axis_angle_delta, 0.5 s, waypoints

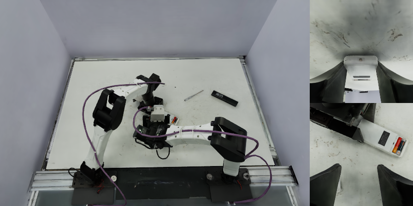R 239 18 79, 85 -4 -52, -4 -100 0, 64. L 340 6 15, -8 -15 -99, 87 -49 1, 54. Camera -170 19 950, 52 0 -85, -2 -100 -2

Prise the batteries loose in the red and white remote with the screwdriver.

right position: 14.4 -15.3 3.4; rotation: -0.13 -0.27 -0.95 27.1; gripper: 6.4
left position: 0.0 0.0 0.0; gripper: 3.5
